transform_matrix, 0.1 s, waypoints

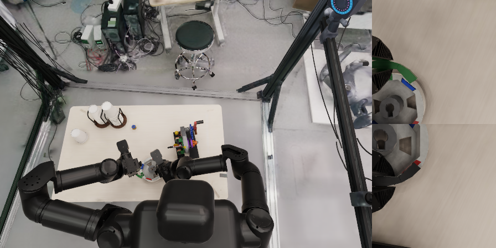R 320 146 18, 42 26 -87, 52 -86 0, 14. L 267 278 97, 5 9 -99, 39 -92 -7, 12. Camera 48 -5 1288, 38 0 -93, 0 -100 -1
right matrix: 0.744 0.515 0.425 0.320 0.447 -0.857 0.256 0.146 0.496 -0.001 -0.868 0.018; gripper: 0.014
left matrix: 0.919 0.392 0.046 0.267 0.386 -0.918 0.092 0.278 0.078 -0.067 -0.995 0.097; gripper: 0.012

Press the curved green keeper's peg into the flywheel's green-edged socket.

right matrix: 0.746 0.513 0.425 0.319 0.446 -0.858 0.254 0.146 0.495 0.000 -0.869 0.018; gripper: 0.000
left matrix: 0.902 0.432 0.027 0.262 0.430 -0.901 0.057 0.264 0.048 -0.040 -0.998 0.095; gripper: 0.000
